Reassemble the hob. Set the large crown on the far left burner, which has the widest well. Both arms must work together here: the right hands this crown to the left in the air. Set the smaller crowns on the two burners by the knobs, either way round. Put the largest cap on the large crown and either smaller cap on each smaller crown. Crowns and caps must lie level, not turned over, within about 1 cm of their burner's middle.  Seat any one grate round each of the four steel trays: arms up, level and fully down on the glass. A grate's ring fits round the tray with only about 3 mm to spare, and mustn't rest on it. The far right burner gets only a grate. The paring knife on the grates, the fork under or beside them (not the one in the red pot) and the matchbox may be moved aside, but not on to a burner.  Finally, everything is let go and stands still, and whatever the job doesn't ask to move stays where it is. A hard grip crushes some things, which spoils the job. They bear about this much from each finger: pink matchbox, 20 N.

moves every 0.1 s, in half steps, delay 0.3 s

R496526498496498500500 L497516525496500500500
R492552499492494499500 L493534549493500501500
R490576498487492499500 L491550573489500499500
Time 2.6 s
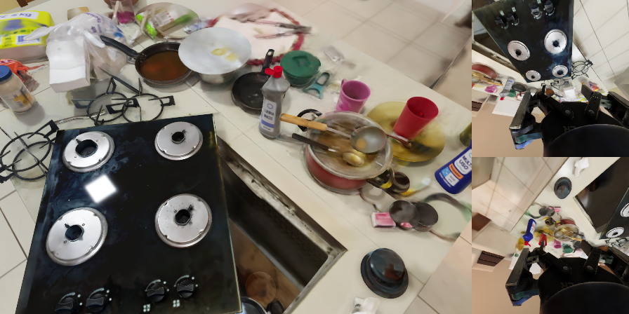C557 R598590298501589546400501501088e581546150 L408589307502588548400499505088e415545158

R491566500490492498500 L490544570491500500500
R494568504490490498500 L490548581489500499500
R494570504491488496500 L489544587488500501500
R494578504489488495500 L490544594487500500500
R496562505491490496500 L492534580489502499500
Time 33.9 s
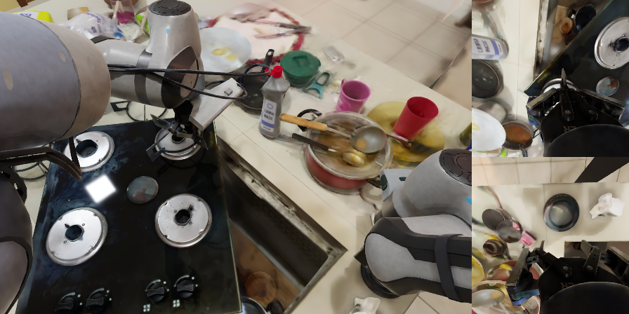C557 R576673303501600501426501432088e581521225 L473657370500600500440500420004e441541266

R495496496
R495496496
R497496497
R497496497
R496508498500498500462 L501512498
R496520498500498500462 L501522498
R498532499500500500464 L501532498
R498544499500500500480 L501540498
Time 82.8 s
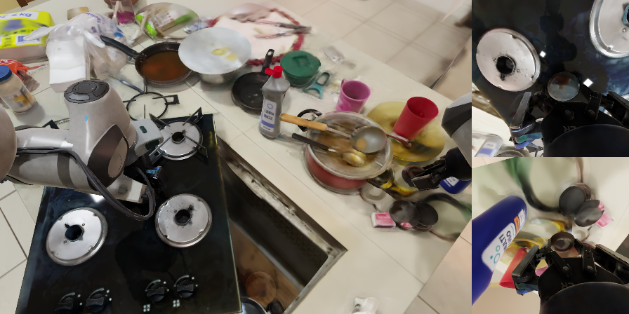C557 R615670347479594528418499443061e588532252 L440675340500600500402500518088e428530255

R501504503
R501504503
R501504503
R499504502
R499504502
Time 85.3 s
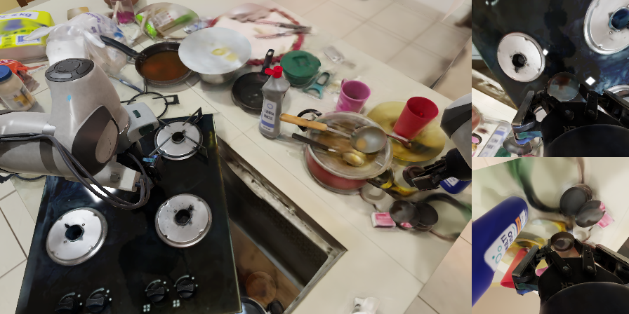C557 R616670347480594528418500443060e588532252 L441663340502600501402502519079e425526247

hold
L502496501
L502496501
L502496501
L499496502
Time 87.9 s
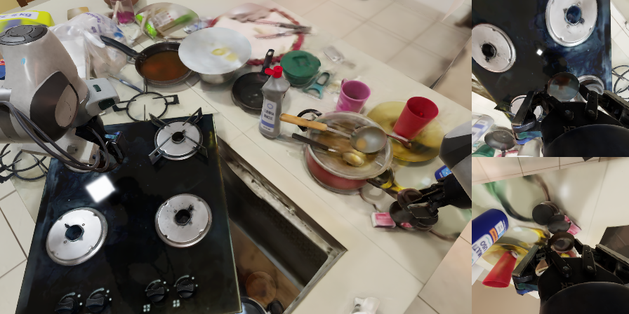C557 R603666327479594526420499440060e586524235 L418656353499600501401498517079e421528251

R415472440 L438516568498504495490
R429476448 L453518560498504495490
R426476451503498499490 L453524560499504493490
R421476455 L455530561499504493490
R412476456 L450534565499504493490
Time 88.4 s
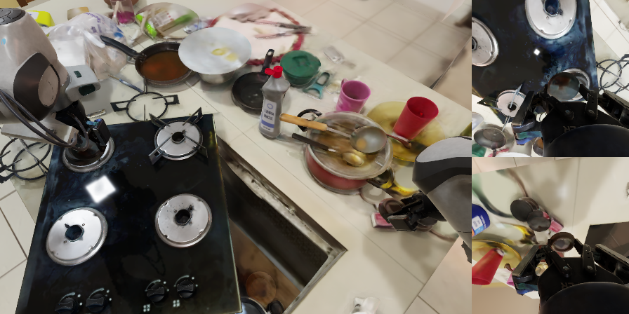C557 R588665320479594526421499439060e583522227 L406654361497600500402497517079e419531257

R430480461 L461534557499504493490
R425480466503498497490 L477548545499504493490
R423482471 L493562534499504493490
R412482475 L504572526501504494490
R431484477 L506566525501504494490
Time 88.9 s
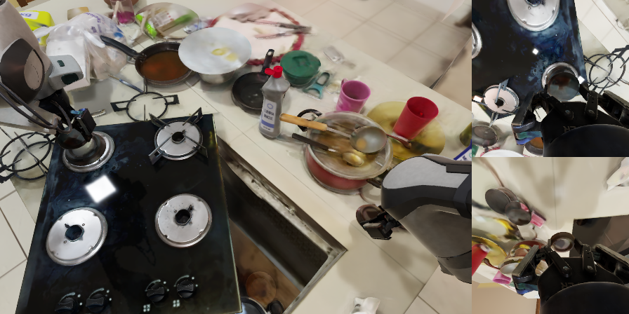C557 R574663316478594525422499437060e581521221 L397654367497600500402497517079e418534263

R428486480504498500490 L506558525502504495490
R428486485 L507552527503504493490
R417486489 L507550527505502494490
R432488491 L507546527505502494490
R426488495503500499490 L507540527505504494490
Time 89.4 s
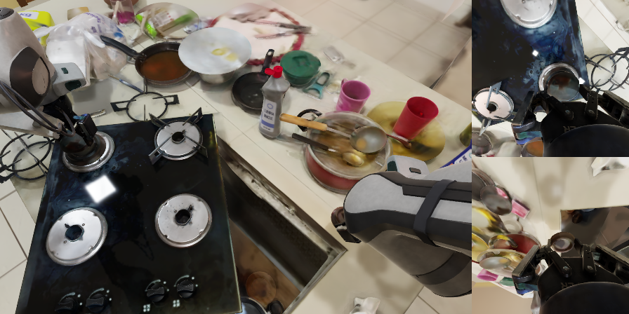C557 R559662314478594525424499436060e578521220 L396661367497600498402497518079e418537266

R423490500 L508536526505504494490
R414492505 L508532526505504494490
R431496506 L506530525505502494490
R427500506503500499490 L506530525505502494490
R424504507 L503528521505502494490
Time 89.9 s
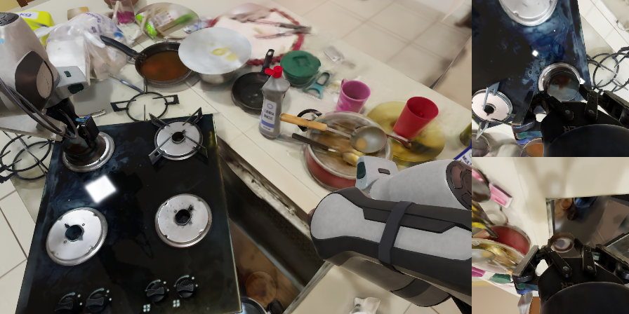C557 R543660314477594525424499435060e575521220 L397663368497600498402497518079e418538268

R413504509503498499490 L501522516
R428504509 L500512509
R423504509
R421502510 L502494501
R410502510503500499490 L502492496
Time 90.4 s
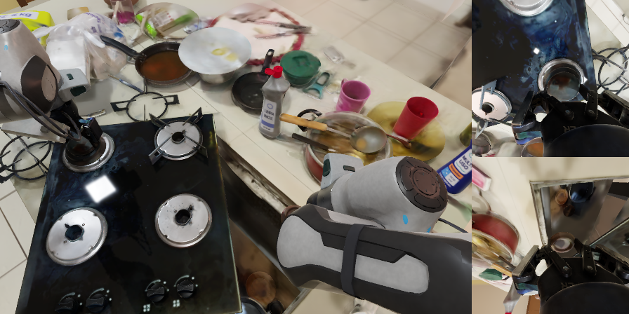C557 R530659314477594525425499434060e573521222 L397667371500600500402500519079e418540270

R426502508 L502494495
R423502509 L501496494
R421502510502500501490 L501496494
R407500511 L501496494
R422502506 L501496494
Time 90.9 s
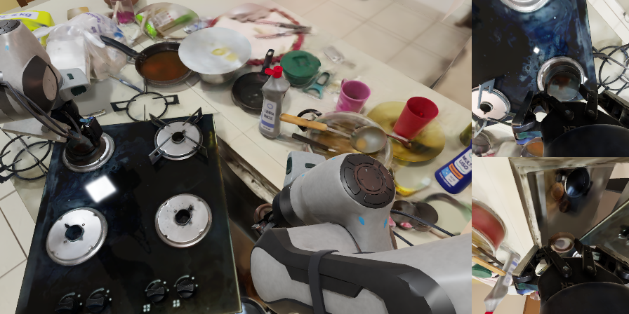C557 R516659315478594525426500433060e570523227 L397667371500600501402500519079e418541271

R420504507501498503490 L501496494
R419504509 L501496494
R409502511 L501496494
R425502510 L501496494
R423504509498498499490 L501496494
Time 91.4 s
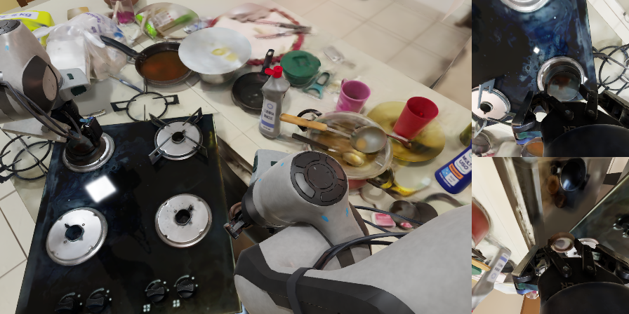C557 R499659317477594525427501432060e566525233 L397667371500600501402500519079e418541271

R422504508 L501496494
R410502510 L501496494
R426502508 L501498494
R422506506500498500490 L502500496
R422508508
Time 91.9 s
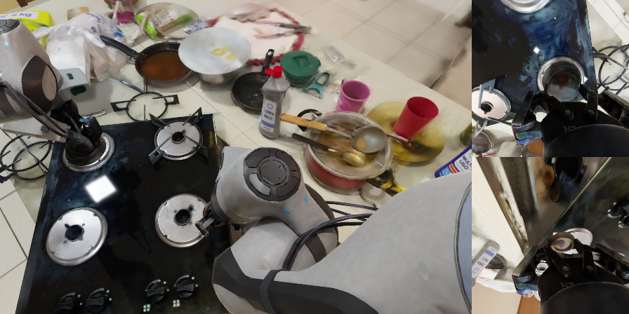C557 R484658318476594525428500431060e562528238 L397666371500600501402500518079e418540271

R421510510
R430510508499498497490
R451524506
R471534506
R487540505
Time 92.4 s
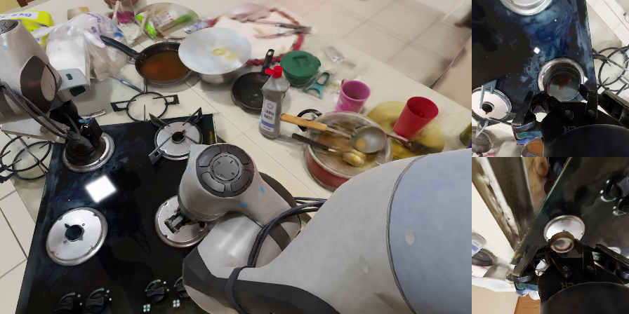C557 R471659319475594524429499430060e556531243 L397666370500600501402500518079e418540270

R492538503
R490532502
R488520501
R489516499
R491514500
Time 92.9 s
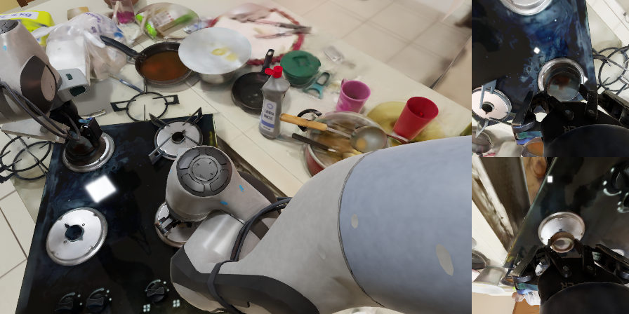C557 R469665319477595522429499429060e552534246 L397666370500600501402500518079e418540270

R493516501
R493520501
R493516501
R491510500
R491504500
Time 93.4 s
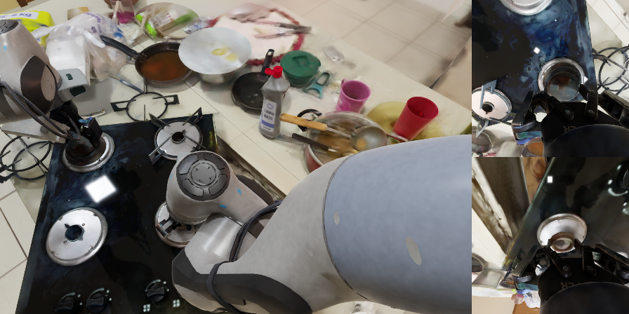C557 R469668319477595523429499429060e551536247 L397666370500600501402500518079e418540270

R492500499
R494500499
R494500499
R496502498
hold
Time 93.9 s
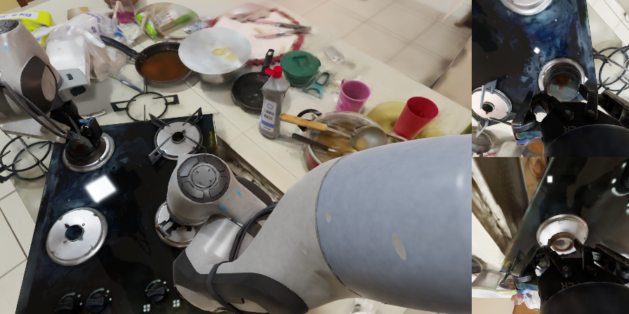C557 R468669319476594523429499429060e550537248 L398666370500600501402500519079e418540270

hold
hold
hold
hold
hold
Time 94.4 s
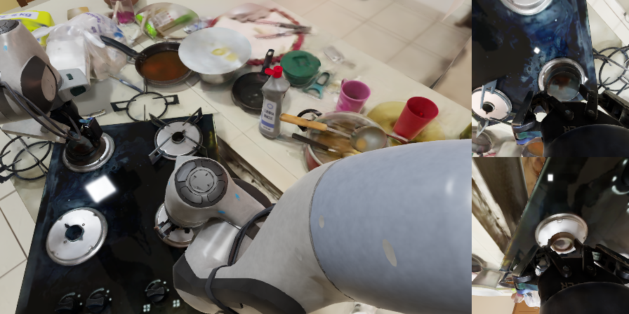C557 R467669319476594524429500429060e549537248 L398666370500600501402500519079e418540270

hold
R501500498500500500528 L497500501499500502514
R501500498500500500528 L497500501499500502508
R501500498500500500528 L497500501499500502508
R501500498500500500517
R501500498500500500505
L496502498
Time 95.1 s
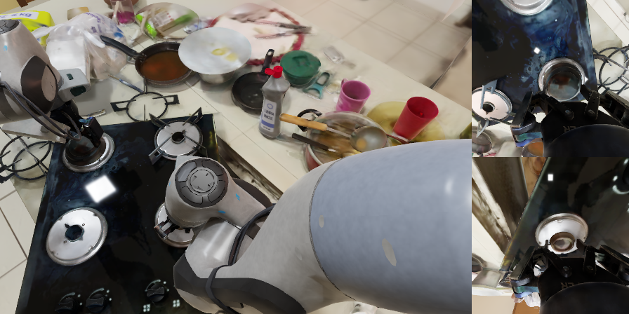C557 R467669320476594524429500429083e549537248 L398666371500600501402500519087e418540270

L496502498
hold
hold
hold
hold
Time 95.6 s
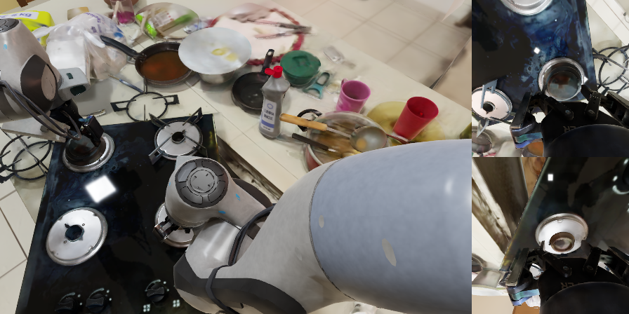C557 R467669319476594524429500429088e550536247 L398666371500600500402500519087e418540270

hold
R511452494 L501458503
R521406488 L504414506
R550404486499498497500 L523410526500492500500
R584418479496496494500 L543418541501484498500
R610446475493492490500 L556442552501480498500
R592472476493492492500 L545468540500484500500
R590488475493492492500 L546490548500484500500
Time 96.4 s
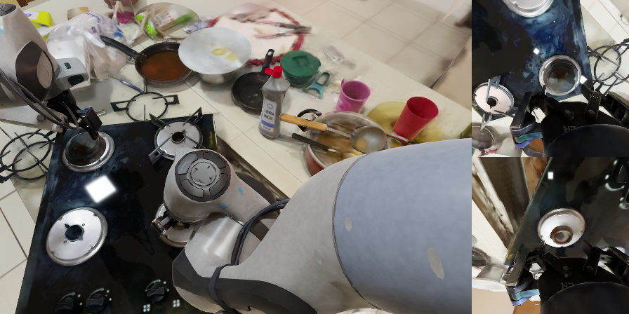C557 R472659320476594525429501429088e555532243 L400656375500600500401500516087e419539270

R588494476492490494500 L547504556500482500500
R595496475492490494500 L553512568500478500500
R580492479494492495500 L545512560500482500500
R582490478494492495500 L550512564501482498500
R585488477494490495500 L553508568501480498500
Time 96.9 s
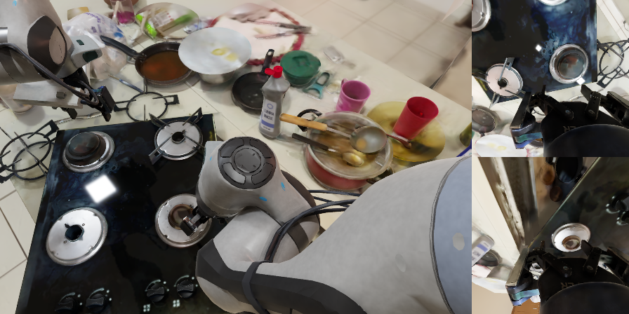C557 R489658318479595522432502427088e563527237 L409653383499600500400499505087e422542273

R594490477494490495500 L558506575500478496500
R578488478494492495500 L551504563500482496500
R581488477494492495500 L555506567500480496500
R583488476494490495500 L558508570502478495500
R593490479494488495500 L565506578502476495500
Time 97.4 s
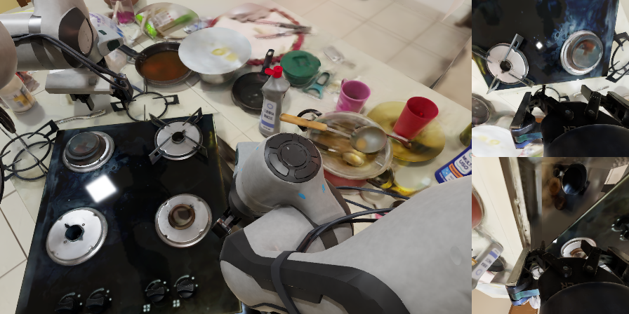C557 R502659318481596520434502425088e567525234 L417654392498600499400497496087e425550279

R576488482495490496500 L555506567501482492500
R581488482495492498500 L538506548501488492500
R583488481493492497500 L522504530501492492500
R593488479493490497500 L512502517502494490500
R576486482495490498500 L510496511501494489500
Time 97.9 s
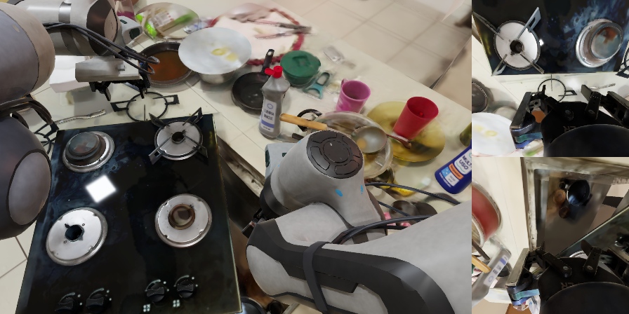C557 R518660316484597517438503422088e571523229 L426655402496600500401496486087e428559285

R578486483495490498500 L509494509501494489500
R579486481495490498500 L507494508501494489500
R588488481495490498500 L506498507501496492500
R572486482494492499500 L505502504501498494500
R574486481494492499500 L505504502
